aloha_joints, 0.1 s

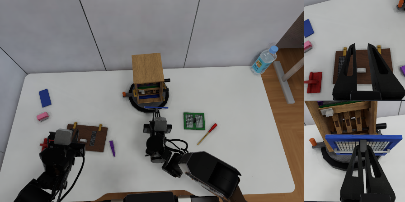R joints 54 122 -48 -64 -54 14, 379 -40 111, 99 -2 -12, -3 -99 -11, 8. L joints -28 67 -37 -5 24 0, 289 257 181, 90 -2 -44, -11 -98 -18, 19. Camera 72 -12 879, 42 -1 -91, -5 -100 -1
[-0.483, 1.169, -0.641, -0.085, 0.415, -0.004, 0.19, 0.944, 2.121, -0.845, -1.114, -0.943, 0.246, 0.08]

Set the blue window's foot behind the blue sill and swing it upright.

[-0.483, 1.169, -0.641, -0.085, 0.415, -0.004, 0.19, 0.951, 2.150, -0.864, -1.164, -0.908, 0.144, 0.00]
